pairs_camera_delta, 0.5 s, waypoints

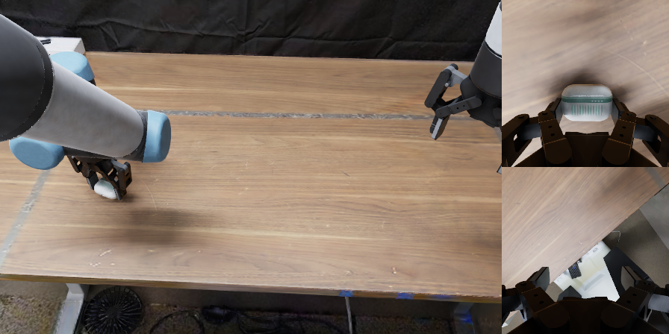R 290 -23 598, -1 69 72, 72 51 -48, 85. L -296 42 927, 0 69 72, 91 30 -28, 57. Camera 723, 0 -69 -72

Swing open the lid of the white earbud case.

R: position x=-115 y=-31 z=+72 rotation rx=-2.6 ry=+2.5 rz=+6.6 | L: position x=+119 y=-34 z=-61 rotation rx=+19.9 ry=+19.4 rz=-4.7 grip=-40
